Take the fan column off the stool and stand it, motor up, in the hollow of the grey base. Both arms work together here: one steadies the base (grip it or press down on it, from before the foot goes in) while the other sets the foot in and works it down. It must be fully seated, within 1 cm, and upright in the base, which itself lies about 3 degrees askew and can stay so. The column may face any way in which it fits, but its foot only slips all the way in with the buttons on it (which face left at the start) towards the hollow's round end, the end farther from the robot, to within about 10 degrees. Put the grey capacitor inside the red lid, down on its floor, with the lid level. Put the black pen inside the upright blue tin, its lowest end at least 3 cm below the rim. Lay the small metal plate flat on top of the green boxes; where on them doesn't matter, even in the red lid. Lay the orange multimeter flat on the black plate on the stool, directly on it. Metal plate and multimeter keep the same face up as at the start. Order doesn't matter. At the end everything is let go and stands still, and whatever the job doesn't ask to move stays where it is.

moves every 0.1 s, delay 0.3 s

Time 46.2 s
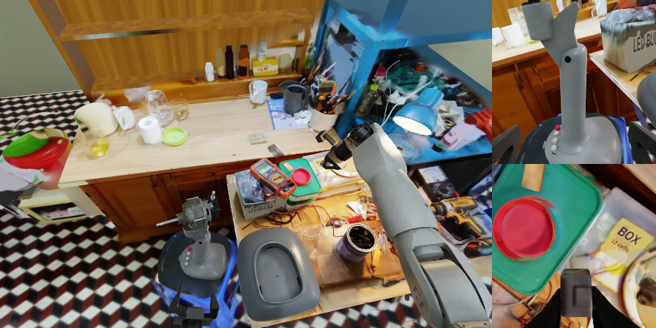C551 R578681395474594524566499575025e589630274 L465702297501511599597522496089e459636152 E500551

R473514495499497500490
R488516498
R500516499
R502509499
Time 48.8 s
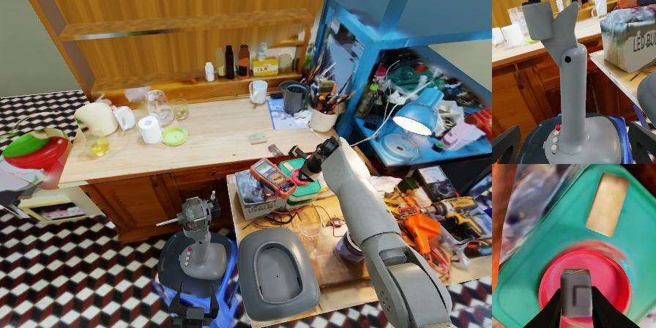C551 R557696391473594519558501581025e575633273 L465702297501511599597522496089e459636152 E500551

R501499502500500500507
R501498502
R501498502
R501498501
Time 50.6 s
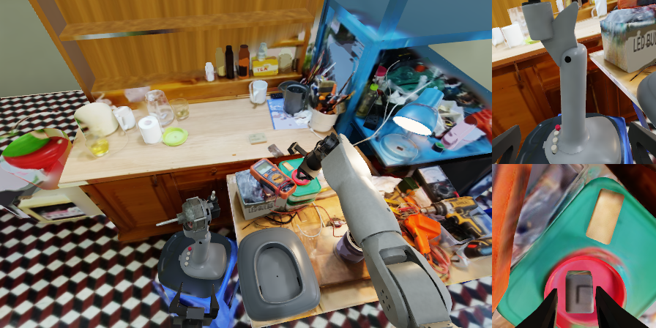C551 R555691392470593519558501582033e576633272 L465702297501511599597522496089e459636152 E500551

R512509434500489506493
R513513429500489506500e524526438
R511509431501488507493e523522438
R507506431502487508500e524517439
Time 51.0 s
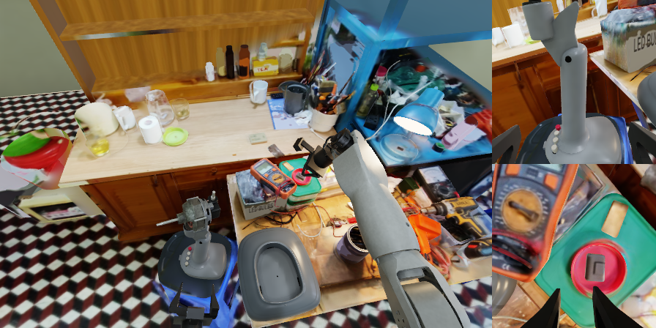C551 R556680382463591521550501587027e583639263 L465702297501511599597522496089e459636152 E500551

R504510429502487508494e525513438
R505514428502487508500e525510437
R502521427501487508494e522507438 Le494499501
R499525428501486508495e519503440 Le494499501
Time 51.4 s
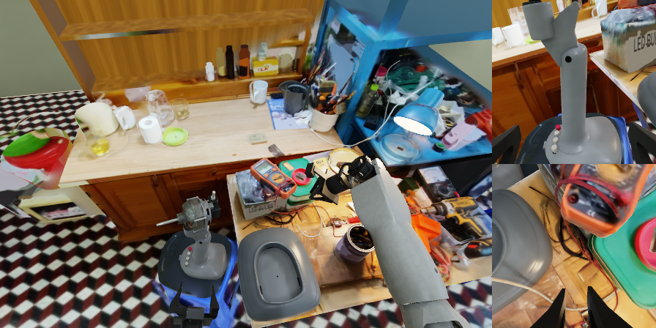C551 R559682358451586517536502593018e591647242 L465702297501511599597522496089e459636152 E500551

R495529431501487508495e516501444
R493531435501488508500
R494531442501489507500
R493530447501490506500
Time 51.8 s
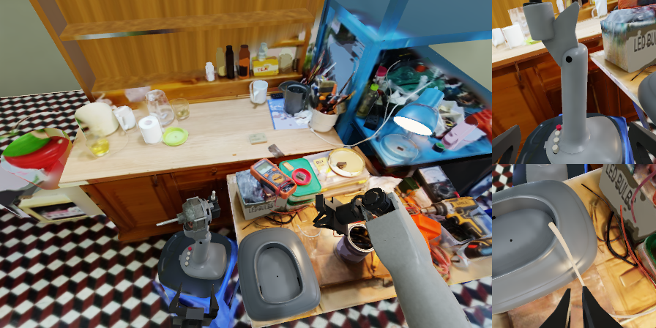C551 R558688334439578510518502598009e598649221 L465702296501510599597523496089e458636152 E500551

R493532461500493504495
R493535473500496502495e502497485
R494535484e499499494 L499501508
R496531491 L499502515
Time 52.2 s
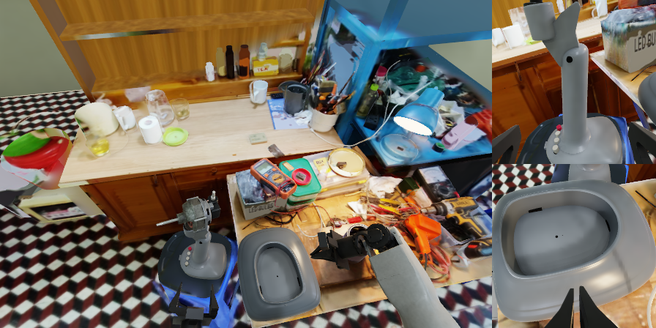C551 R554700313430572502503500600003e600649205 L465702297501510599597523496089e457636152 E500551

R498521497 L499504526500502501500
R498514498 L498504533
R497508499 L498506538500503501500
R498505501 L498505541
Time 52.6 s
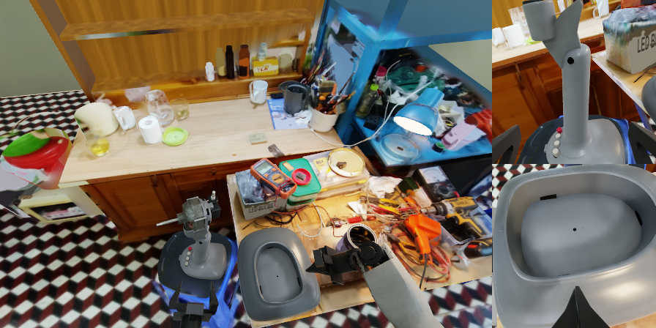C551 R552712307429571501501500600000e600649201 L464702300501510599597523497089e457638155 E500551

R499505500 L498505536500502501500
R499506500 L498503530500502501500
R499506499 L499502520
R499506499 L499503513499502500500
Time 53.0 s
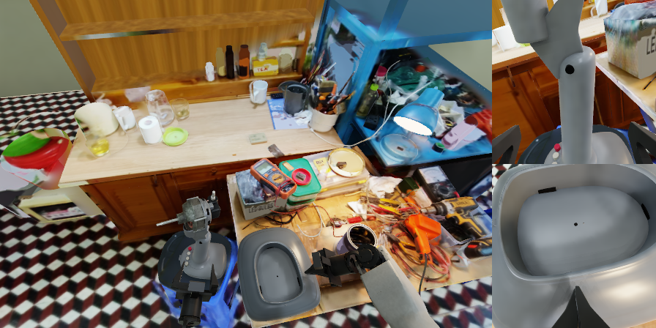C551 R552716307429571501501500600000e599650202 L464705314503510599597524494089e456644166 E500551

R499504500 L500503506
R499503500 L500501502
R499503500
R499503500
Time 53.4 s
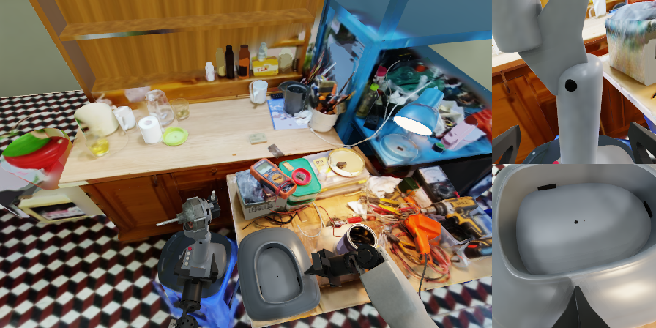C551 R552717307429570500500500600000e599650202 L463706322505510599597524492089e455647173 E500551

R499503500
R499503500
R499503499
R499503499
R499503499
R499503500
R500503500
R500502499
R500502499
R500503499
R500502500 L501500508
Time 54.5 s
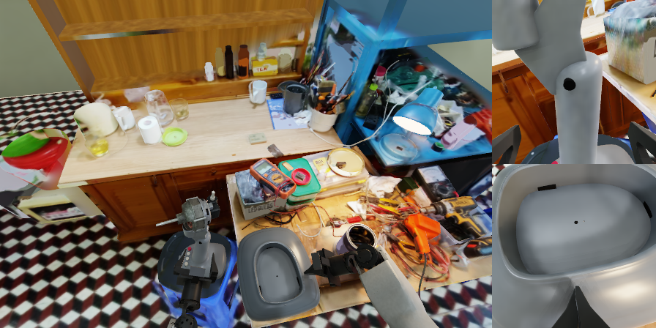C551 R552717307429570500500500600000e598650203 L463706322506511599597524492089e455647174 E500551

R500502499 L502501516500499499500
R500503499 L503500525
R500503499 L503498529
R500502499 L503498527
R500503499 L503500523
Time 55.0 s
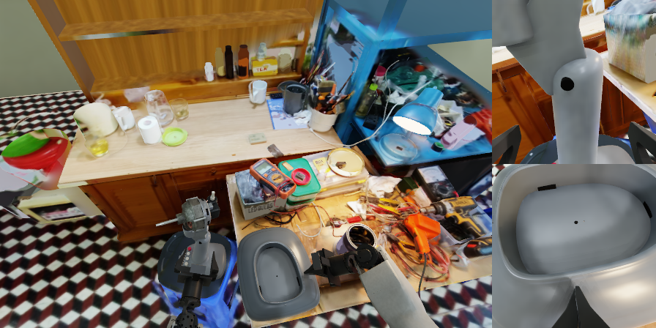C551 R552717307429570500500500600000e598650203 L463708326506512599597524492089e455648177 E500551

R500503499 L502500516
R500502499 L502500511
R500503499 L502499507
R500503499 L502500505
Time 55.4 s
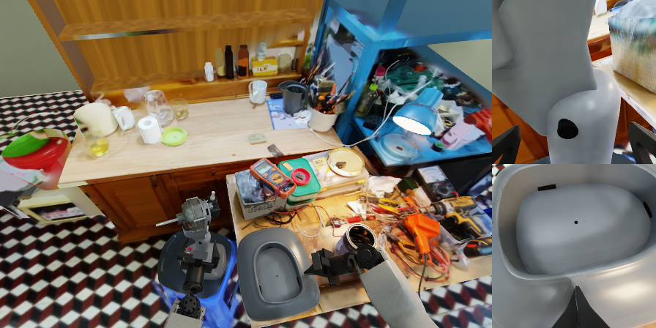C551 R552717307429570500500500600000e598650203 L464708335506511599597524492089e456651185 E500551

R500502499 L501500503500500499460
R500502499 L501499502500500499460
R500502500 L501498501501500499460
R500502500 L501498501501500499460
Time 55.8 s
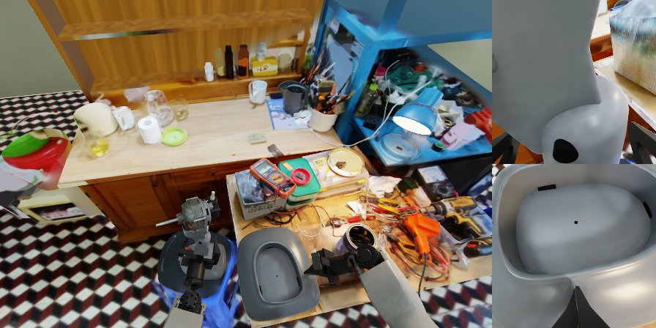C551 R552717307429570500500500600000e598650203 L464708337506511599597524492082e456651187 E500551

R500503499 L500499500500499500460
R500503499 L500499501500499500460
R500503499 L501499501500500500460
R500503499 L501492501
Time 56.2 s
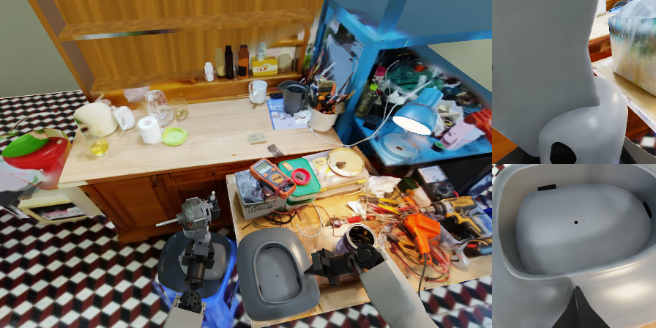C551 R552717307429570500500500600000e598650203 L464708338506511599597524491048e456651187 E500551

R500502499 L500485500
R500503499 L500475500
R500503499 L501464500
R500502499 L502452502505506500490
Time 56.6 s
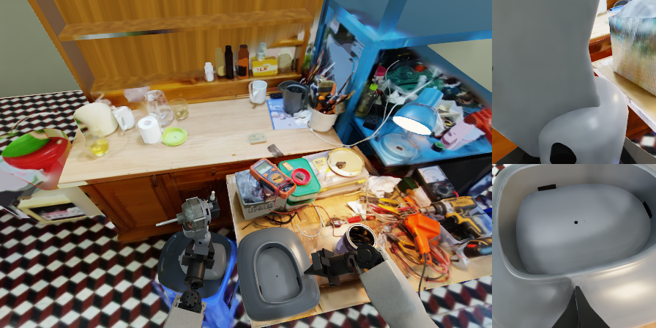C551 R552717307429570500500500600000e598650203 L464708338506513599597523492048e457651187 E500551

R500503499 L501440508508511499490
R500503499 L499434512510511499490
R500503499 L492429515511509500490
R500503499 L493428515511510499490
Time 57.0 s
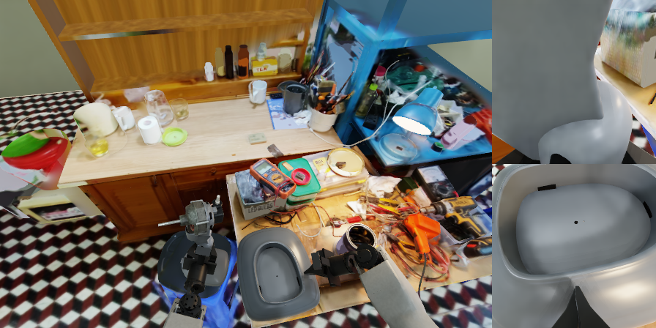C551 R552717307429570500500500600000e598650203 L468706333513522597596520483048e455650181 E500551

R500503499 L499429511510512499490
R500503499 L500443510510508499490
R500503499 L499443510510507499490
R500503499 L498438510509509498490
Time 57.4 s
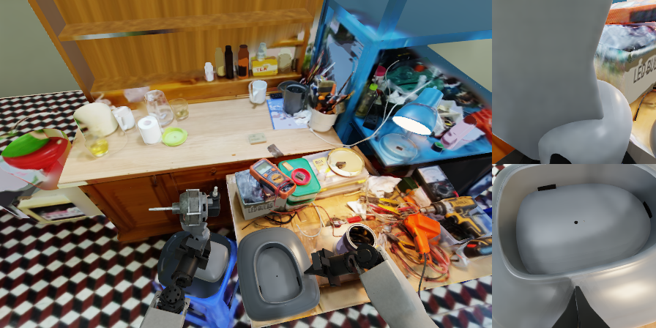C551 R552717307429570500500500600000e598650203 L467691334528520594593519468048e444648179 E500551

R500503499 L501429509509512498490
R500502499 L500437510511508498490
R500502499 L499438510511508498490
R500503499 L503437507509511498490
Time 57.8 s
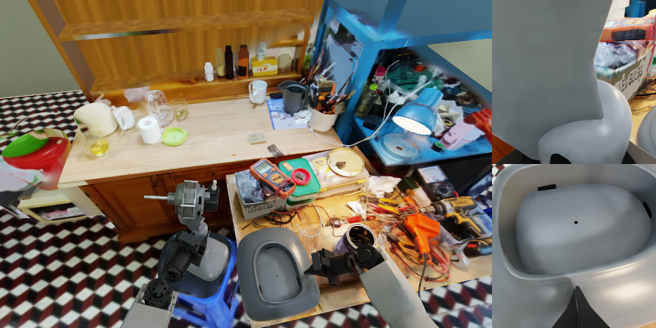C551 R552717307429570500500500600000e598650203 L468681333540520589588517456048e436646179 E500551

R500502499 L509435505509513497490
R500503499 L519436502511514497490
R500502499 L524441501511514497490
R500502499 L523451499509512497490
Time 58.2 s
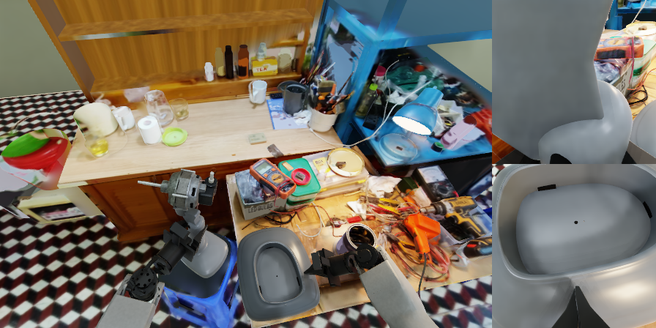C551 R552717307429570500500500600000e598650203 L469670333553519583581517444048e427644181 E500551

R500503499 L527460496509511496490
R500502500 L530466494509511496490
R500502499 L535468493508512496490
R500503499 L524467497508508496490
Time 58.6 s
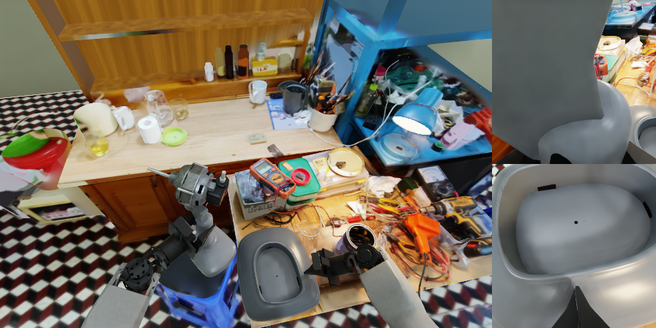C551 R552717307429570500500500600000e598650203 L477661330568517572570517430048e420642184 E500551

R500503499 L522466499509507495490
R500502499 L526466498509509495490
R500502499 L536467493509512495490
R500503499 L527467496509509495490
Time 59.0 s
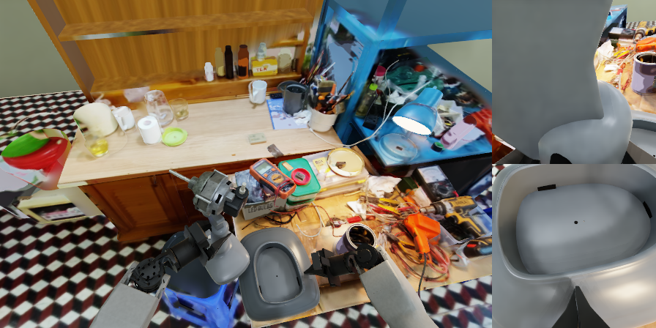C551 R552717307429570500500500600000e598650203 L488661324577517561559516421048e419642186 E500551

R500503499 L525469496508508495490
R500503499 L526469497508508495490
R500502499 L533469494508511494490
R500503499 L526468497507508494490
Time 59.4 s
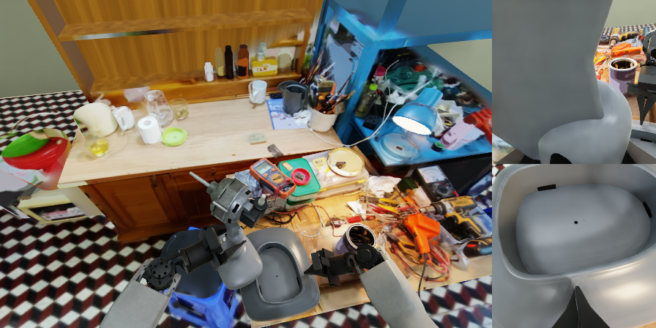C551 R552717307429570500500500600000e598650203 L499661319585515550548516414048e419643189 E500551

R500503499 L525468498507507494490
R500503499 L528469498507508494490
R500503499 L532469495507510493490
R500503499 L532469494507509492490
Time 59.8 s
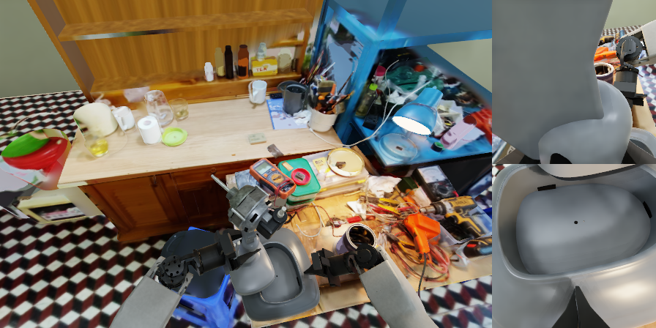C551 R552717307429570500500500600000e598650203 L510661314591515538536516408048e419644193 E500551

R500503499 L527470497507506493490
R500503499 L519471501506503494490
R500503499 L515473503506501493490
R500503499 L514474503505500493490
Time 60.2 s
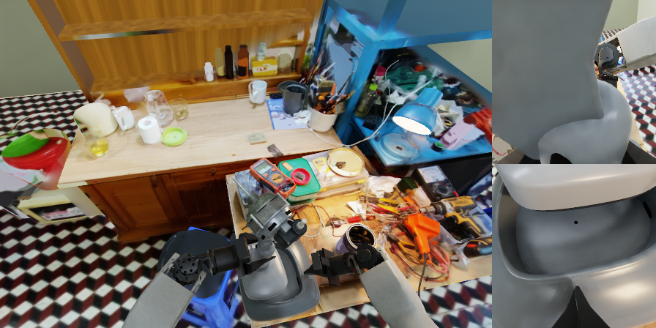C551 R552717307429570500500500600000e598650203 L520661309595514526524517404048e421645196 E500551

R500502499 L515475503505500493490
R500502499 L514474502505500493490
R500503499 L511474503505500493490
R501502499 L509475502505500493490
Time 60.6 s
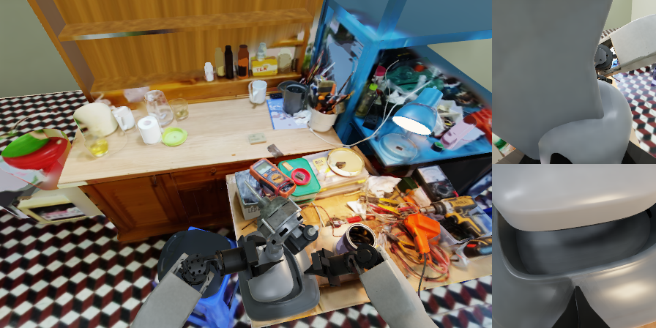C551 R552717307429570500500500600000e598650203 L525662307596514524521518404048e423646198 E500551

R500502499 L510476502504500494490
R500502499 L511476502504499494490
L512477502504499493490
R501502499 L510476502504500493490
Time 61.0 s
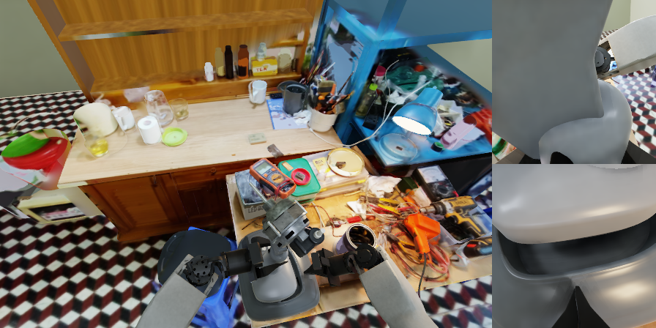C551 R551717307429570500500499600000e598650203 L527662306596513523521518404048e425647198 E500551

R501502499 L507476502504500494490
R500502499 L504476503503500494490
R500502499 L503476504503499494490
R500502499 L503475504504499494490
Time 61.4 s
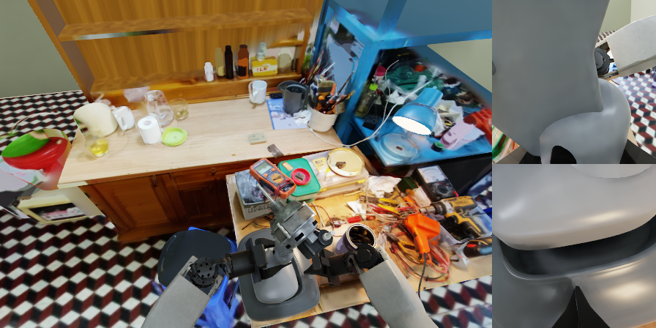C551 R551717307429570500500499600000e598650203 L530663306596513524521519404048e426647197 E500551

R501502499 L503475504504500494490
R501502499 L503477504503500495490
R501502499 L503481504503499496490
R500502499 L501488504503499498490
R501502499 L500495502
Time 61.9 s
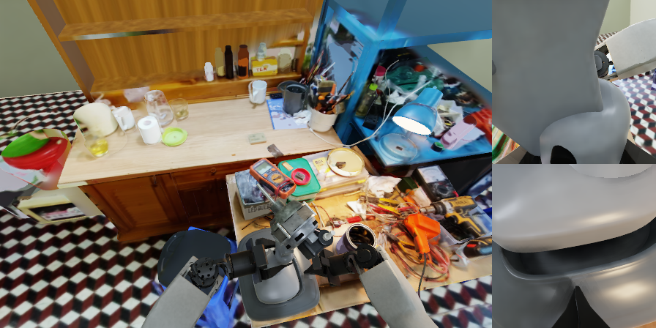C551 R551717307429570500500499600000e598650203 L530661305597511524521519404048e426647197 E500551

R501502499
R500502499
hold
L500505500500499499490
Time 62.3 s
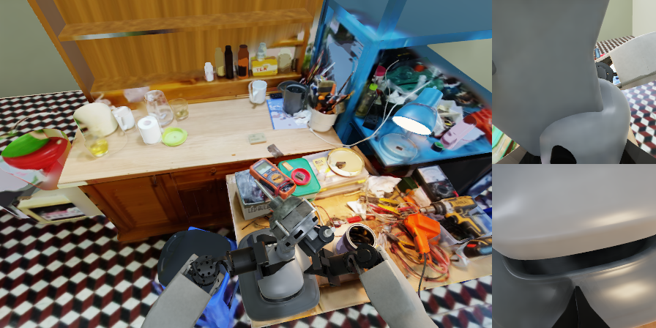C551 R551717307429570500500499600000e598650203 L531657306597507525523521405048e427647197 E500551

R501502499 L500511501500497499490
R501502499 L500514501
L501515499
L501513498
L502511498
L502513498
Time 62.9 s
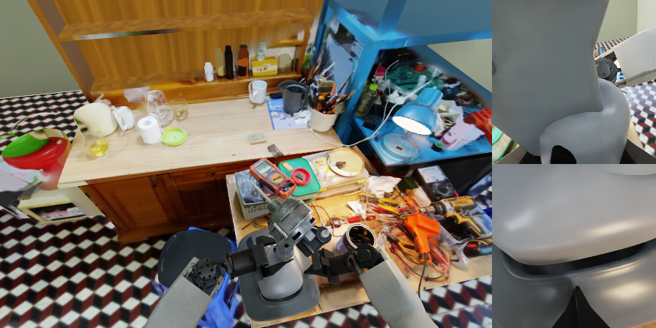C551 R551717307429570500500499600000e598650203 L531661307596506527525520405048e428648197 E500551

L502514499
L502512499
L502509500
L502506500
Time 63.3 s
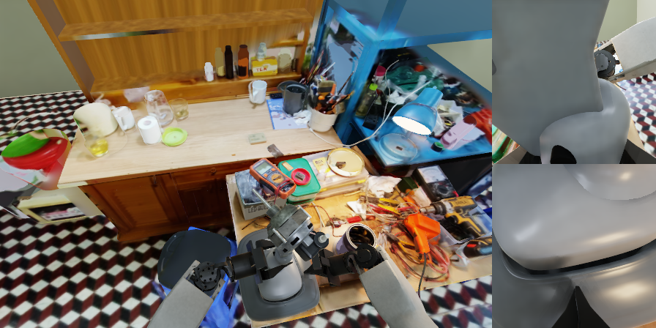C551 R551717307429570500500499600000e598650203 L531666307596506527525520405048e428648196 E500551

L502504500
R500502499 L502504501
L502505501
L502505500
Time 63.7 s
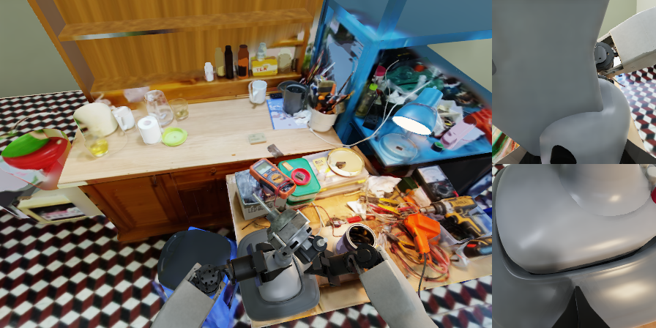C551 R551717307429570500500499600000e598650203 L531670306596507527525520405048e429648196 E500551

R501502499 L501506500
R501502499 L501506500
R500502499 L501505500
L500505500
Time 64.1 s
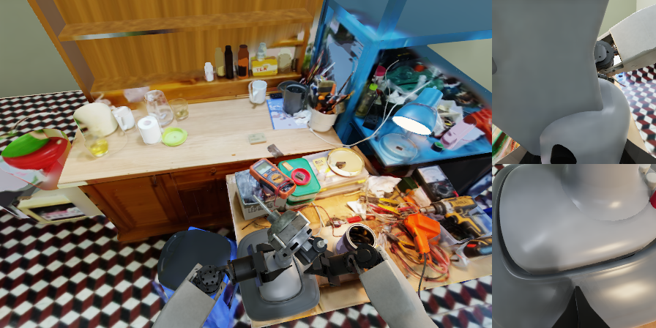C551 R551717307429570500500499600000e598650203 L531671306596506527525521405048e430648197 E500551

R501502499 L500505500
R501502499 L500505500
L500505500
L499504500
R501502499 L499504500
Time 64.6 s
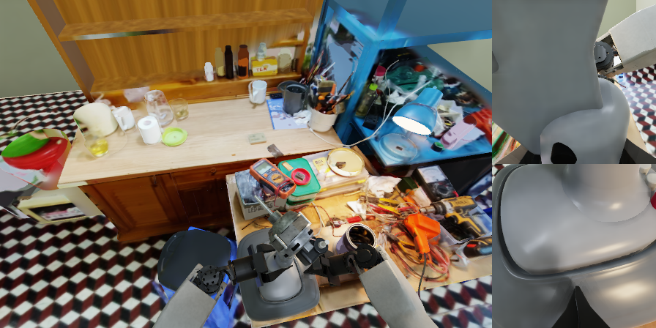C551 R551717307429570500500499600000e598650203 L532671306596505527525521406048e430648197 E500551

R501502499 L499503500
R501502499 L499503499
R501502498 L499503500
R500502499 L499502500
R501502499 L499502500
L499502500
R501502498
R501502498
hold
L499501500499500500540
L499501499499500500540
L500501499500500501537
L501506494499502502517
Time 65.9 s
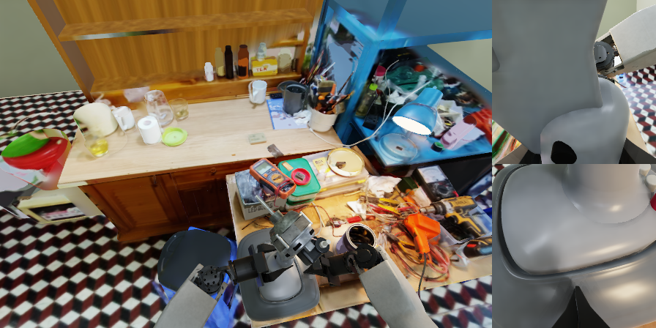C551 R551717307429570500500499600000e598650203 L532671307596504527526521406050e430649197 E500551

L501506494
L500504496
L500503497
L500502498
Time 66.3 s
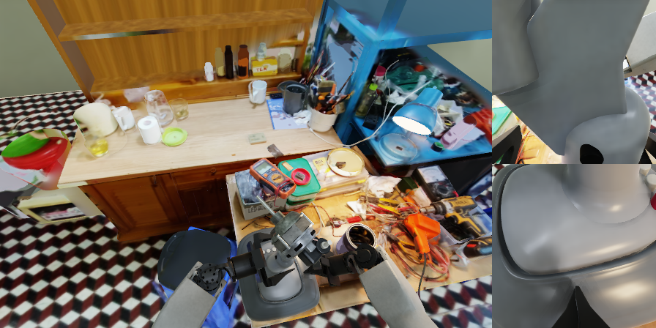C551 R551717307429570501500499600000e598650203 L531669309596503529528522406088e431649197 E500551

L491501496
L481500493
R503491501 L470501488
R505482502 L458501488
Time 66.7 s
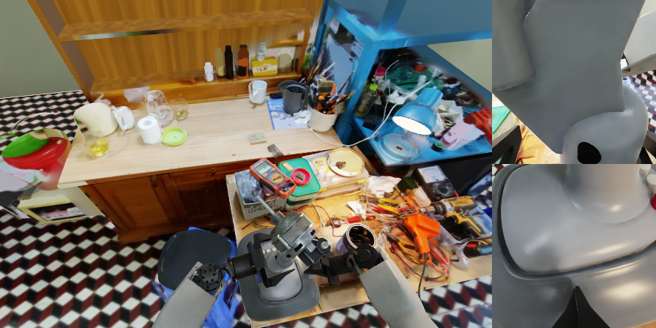C551 R551717307429570501500499600000e598650203 L531669308596503528527521406088e430648197 E500551

R509467502500499500514 L450499493501502505500
R511457501500499501508 L446497498502504508500
R519453498500499501526 L449492513503505513500
R521453493500499501520 L455488524504506516500
